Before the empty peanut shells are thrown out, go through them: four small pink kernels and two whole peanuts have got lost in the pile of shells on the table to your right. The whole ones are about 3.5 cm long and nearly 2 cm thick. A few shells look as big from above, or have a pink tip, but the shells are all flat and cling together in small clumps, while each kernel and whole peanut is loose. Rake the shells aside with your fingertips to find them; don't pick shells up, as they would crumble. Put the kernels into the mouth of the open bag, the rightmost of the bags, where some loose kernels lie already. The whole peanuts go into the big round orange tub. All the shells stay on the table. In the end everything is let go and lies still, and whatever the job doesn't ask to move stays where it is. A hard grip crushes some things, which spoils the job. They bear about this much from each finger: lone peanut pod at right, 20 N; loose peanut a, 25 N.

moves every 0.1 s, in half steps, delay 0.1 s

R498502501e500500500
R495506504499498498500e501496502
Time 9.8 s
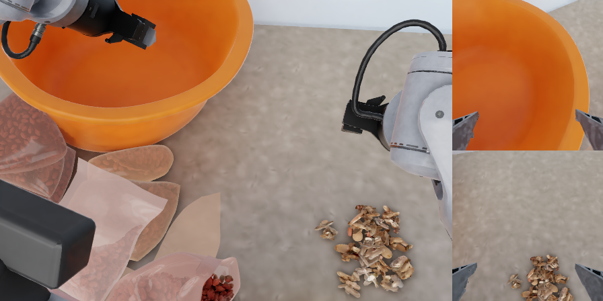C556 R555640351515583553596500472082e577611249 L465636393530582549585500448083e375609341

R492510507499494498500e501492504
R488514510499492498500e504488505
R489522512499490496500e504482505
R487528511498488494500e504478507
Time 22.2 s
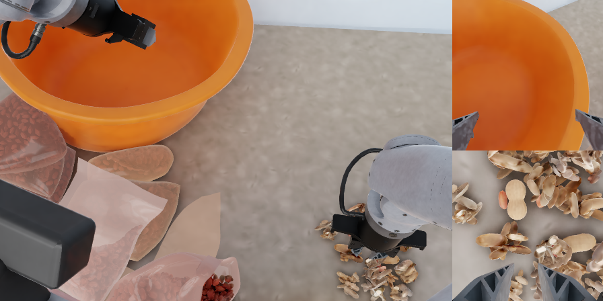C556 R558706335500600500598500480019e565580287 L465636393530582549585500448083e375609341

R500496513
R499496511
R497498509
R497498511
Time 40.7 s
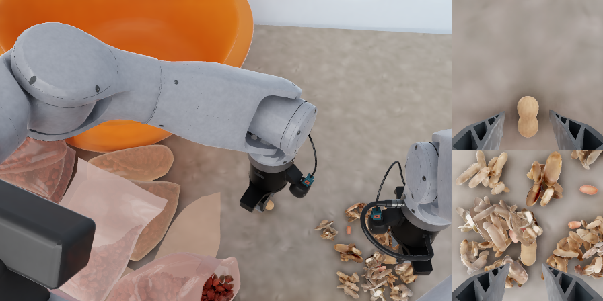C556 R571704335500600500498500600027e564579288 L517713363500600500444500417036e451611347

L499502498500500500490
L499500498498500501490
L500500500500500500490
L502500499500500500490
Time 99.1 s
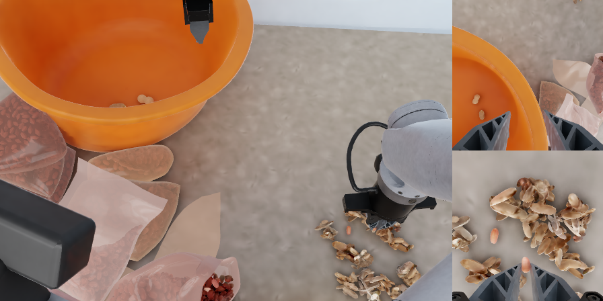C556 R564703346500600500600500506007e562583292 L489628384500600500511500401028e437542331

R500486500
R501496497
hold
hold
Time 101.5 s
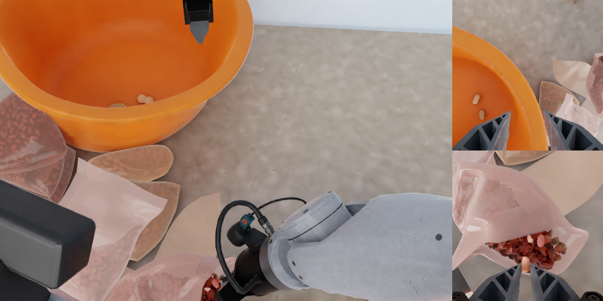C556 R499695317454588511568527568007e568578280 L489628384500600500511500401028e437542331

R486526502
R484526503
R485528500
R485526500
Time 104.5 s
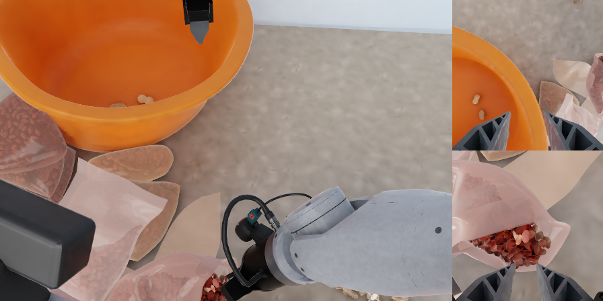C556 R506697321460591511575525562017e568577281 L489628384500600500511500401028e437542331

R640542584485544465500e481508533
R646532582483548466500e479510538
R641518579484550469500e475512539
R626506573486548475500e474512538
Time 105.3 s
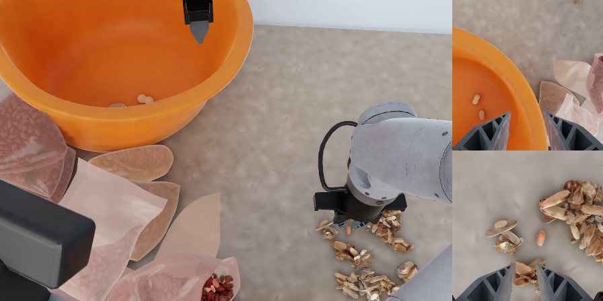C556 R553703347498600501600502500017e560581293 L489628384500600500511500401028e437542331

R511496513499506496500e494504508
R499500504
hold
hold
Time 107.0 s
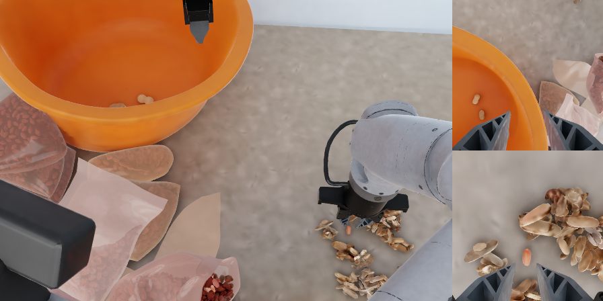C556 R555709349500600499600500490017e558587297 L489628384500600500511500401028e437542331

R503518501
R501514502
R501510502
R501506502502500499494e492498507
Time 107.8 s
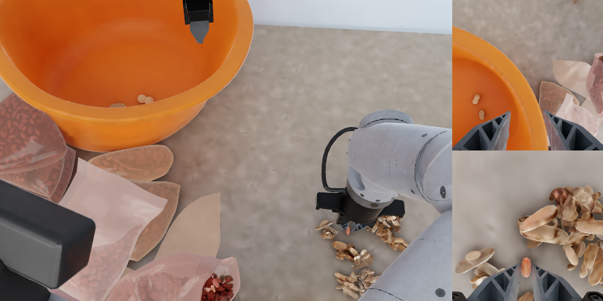C556 R555713350500600500600500490008e557589298 L489628384500600500511500401028e437542331

R504498501500500500495
R504500499500500500495
R502500499500500500495
R502488499500500500504
R502476499
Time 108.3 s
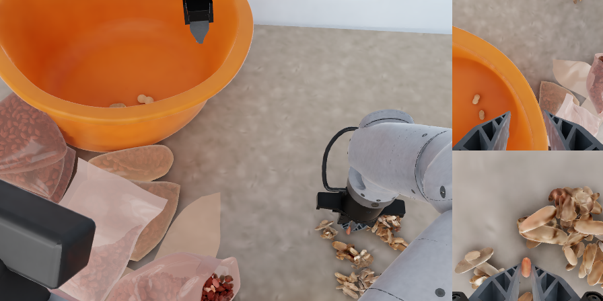C556 R555713350500600500600500490007e557588298 L489628384500600500511500401028e437542331

R500474500
R500474500
R499472498
R500472500
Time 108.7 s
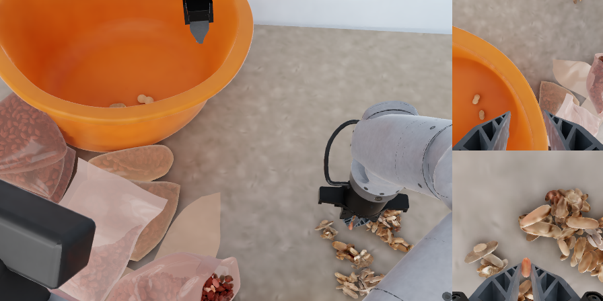C556 R555708350500600500600500491007e558585297 L489628384500600500511500401028e437542331

R500472500
R499472498
R501478497
R502490499e493486504
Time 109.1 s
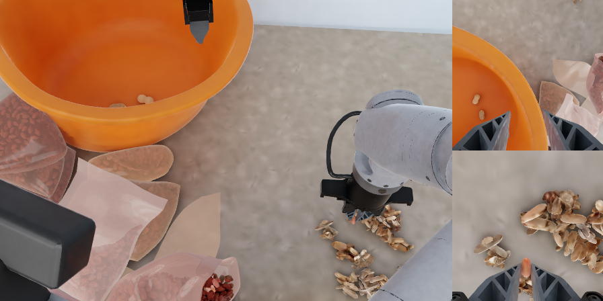C556 R555702350500600500600500490007e558581296 L489628384500600500511500401028e437542331

Re492492507
hold
hold
hold
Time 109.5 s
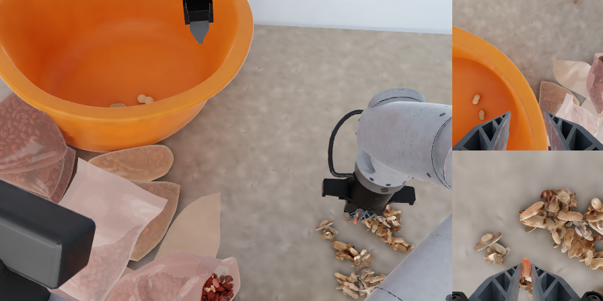C556 R555702349500600500600500490007e557579296 L489628384500600500511500401028e437542331

hold
R493502498e500498500
R484506488503490501500e505498494
R466512473504478505500e512496486
R445514459506470511500e518494477
R423512449509462514500e523494472
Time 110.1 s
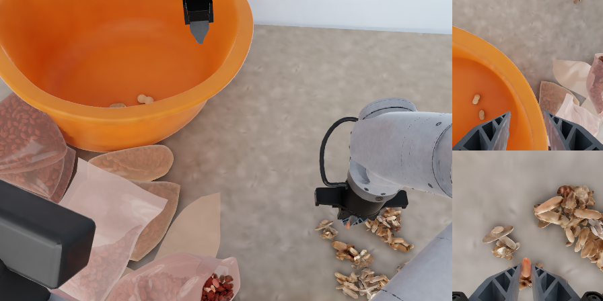C556 R551703347498600503600502501007e559579294 L489628384500600500511500401028e437542331

R400504444512456519500e527492466
R381494437515452527500e528494464
R369482432516452531500e528494462
R364470428516452531500e524494463
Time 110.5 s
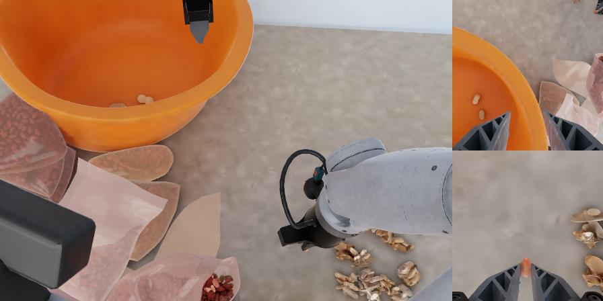C556 R530703336482598510593514535007e563578288 L489628384500600500511500401028e437542331

R366460429517454532500e523496466
R383458434514460529500e518498469
R412462446511470522500e514498477
R445474467507482515500e508498485
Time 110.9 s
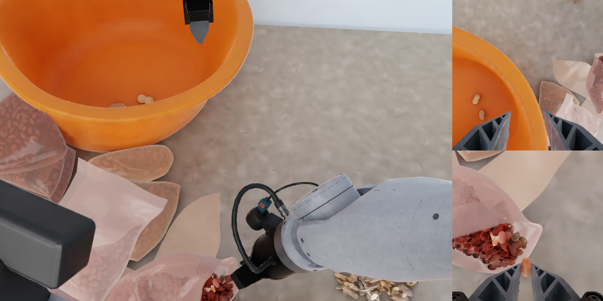C556 R506696323459591511573525564007e567577282 L489628384500600500511500401028e437542331

R479488486502494508500e504500492
R495496497
hold
hold
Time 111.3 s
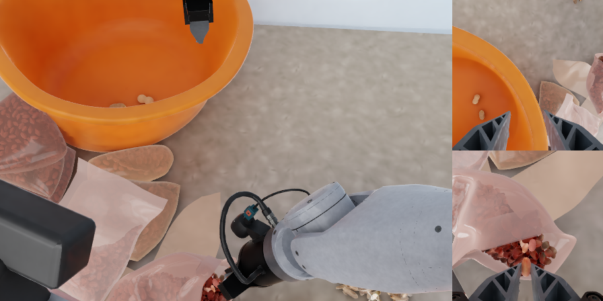C556 R501694320454588511568527568007e568577281 L489628384500600500511500401028e437542331

hold
R496510499
R490522501
R484528503
R484528503
R484526503
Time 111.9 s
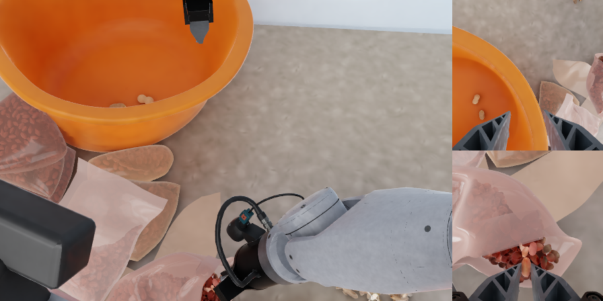C556 R499698321454588511568527568007e567580283 L489628384500600500511500401028e437542331

R486526502
R490516501
R492512502
R493512504
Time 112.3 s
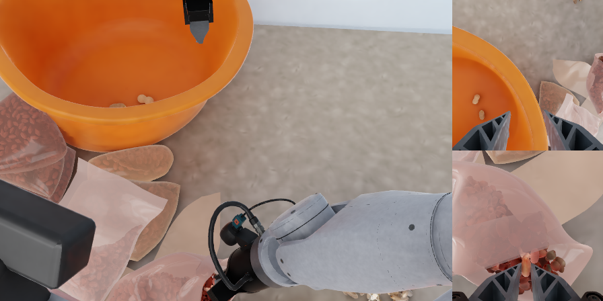C556 R497702321454588511568527568007e566583287 L489628384500600500511500401028e437542331

R494508502500500500514
R496504501500500500511
R499500503500500500507
hold
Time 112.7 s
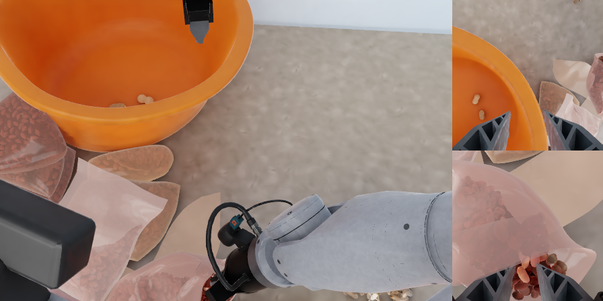C556 R496703321454588511568527568017e565584287 L489628384500600500511500401028e437542331

hold
hold
R504490501
R510480497
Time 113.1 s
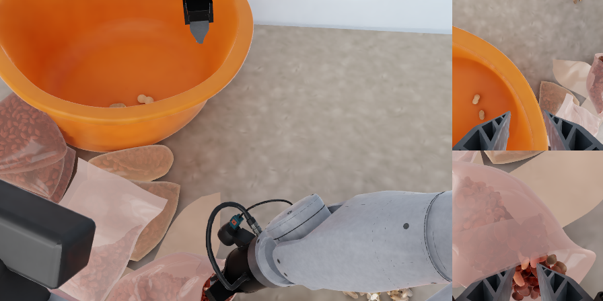C556 R496703321454588511568527568017e566584287 L489628384500600500511500401028e437542331

R515474495
R513478496
R514478498500500500509
R513476496500500500509
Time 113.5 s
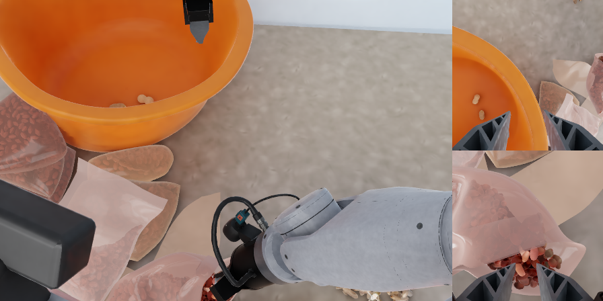C556 R498698321454588511568527568019e567580284 L489628384500600500511500401028e437542331

R516474497499500498505
R511482496
R506492498
R501498497
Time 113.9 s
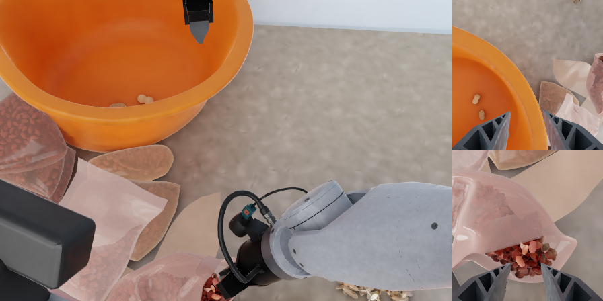C556 R500694321455588511568527568025e568577282 L489628384500600500511500401028e437542331

hold
hold
R513494496e503490491
R545480490501500497500e504466472
R584460486e503438451
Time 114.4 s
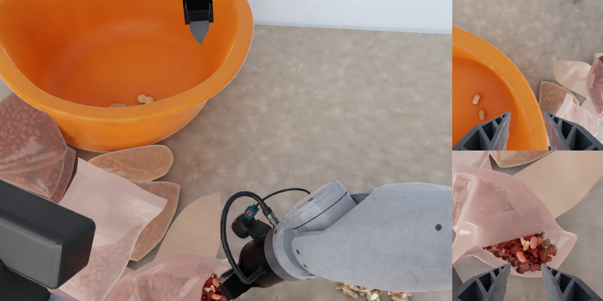C556 R503693319455589510568527568025e568575279 L489628384500600500511500401028e437542331

R603442480e501424430
R600434479e499426423
R579440477503504501500e496442428
R548458487e496464449
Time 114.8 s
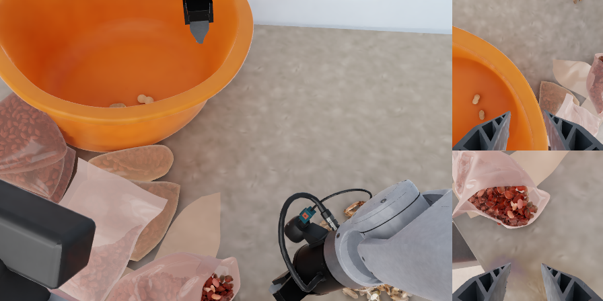C556 R520683313455589509568527568025e568563268 L489628384500600500511500401028e437542331

R522480497e498486475
R505494503
hold
hold
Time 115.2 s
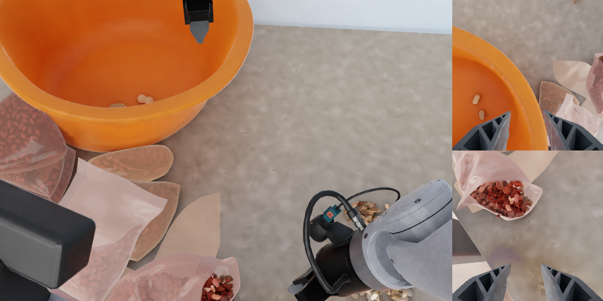C556 R524679312455588511568527568025e568559263 L489628384500600500511500401028e437542331

hold
hold
hold
hold
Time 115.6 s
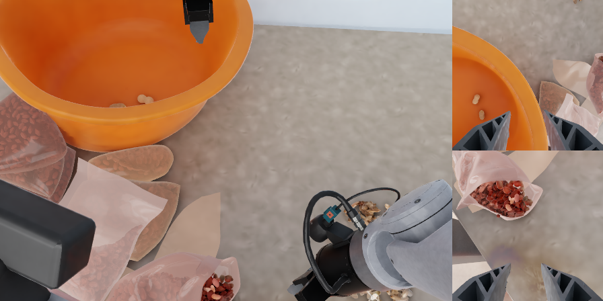C556 R524679312455588511568527568025e568559263 L489628384500600500511500401028e437542331

hold
hold
hold
hold
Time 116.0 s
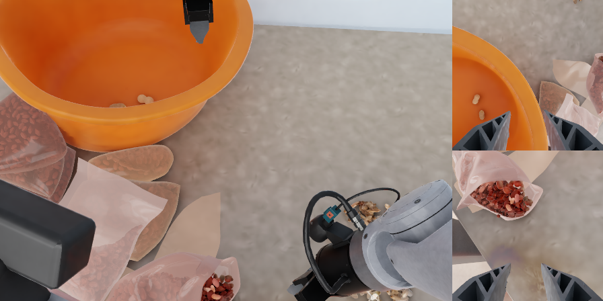C556 R524679312454588511568527568025e568559263 L489628384500600500511500401028e437542331

hold
hold
hold
hold
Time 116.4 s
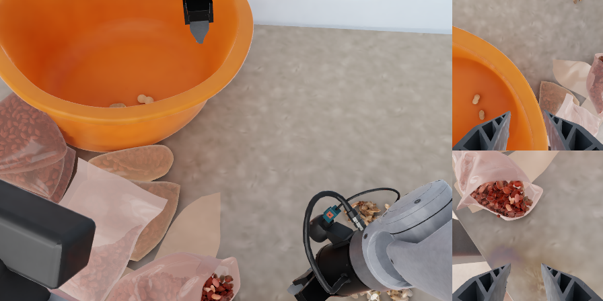C556 R524679312454588511568527568025e568559263 L489628384500600500511500401028e437542331

done
